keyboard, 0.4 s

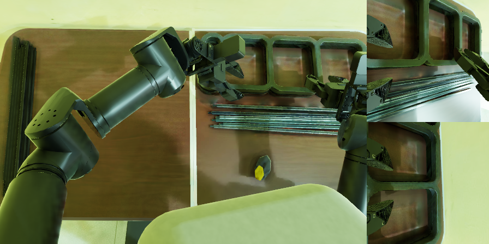R 411 800 381, 3 70 71, 100 0 -4, 55. L 173 801 353, 71 71 -4, -5 0 -100, 55. Camera 846, 0 96 29, 100 0 0

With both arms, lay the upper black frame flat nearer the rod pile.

R> f6 s1 x55 L> a2 f5 w1 x55
